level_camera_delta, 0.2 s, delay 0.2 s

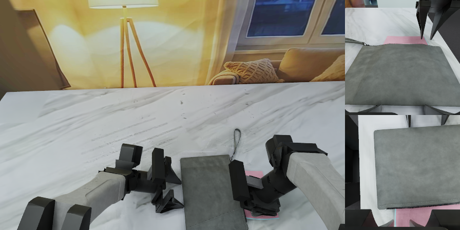R 214 654 292, -42 91 3, 4 -2 100, 27. L 7 686 354, 93 37 6, 7 0 -100, 74. Camera 696, -1 70 71, 100 2 0

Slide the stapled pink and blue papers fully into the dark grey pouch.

R519490503485528511500 L501515494498500502501
